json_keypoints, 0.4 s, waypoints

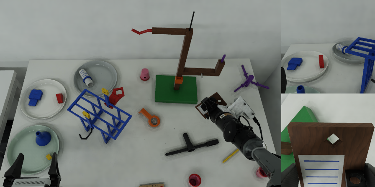R 390 -247 105, 70 8 -71, -50 -66 -57, 61. L 185 298 199, 100 1 -8, 1 -100 -2, 89. Camera -12 5 912, 50 0 -87, 0 -100 0
{"right": {"points": [305.2, -255.9, 189.9, 409.7, -219.9, 128.1, 369.6, -273.1, 82.2]}, "left": {"points": [65.0, 296.5, 208.9, 185.2, 243.6, 198.5, 184.0, 352.2, 200.2]}}

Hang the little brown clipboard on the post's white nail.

{"right": {"points": [305.4, -236.7, 192.1, 413.2, -203.8, 137.7, 393.9, -265.2, 108.4]}, "left": {"points": [65.0, 296.5, 208.9, 185.2, 243.6, 198.6, 184.0, 352.2, 200.2]}}
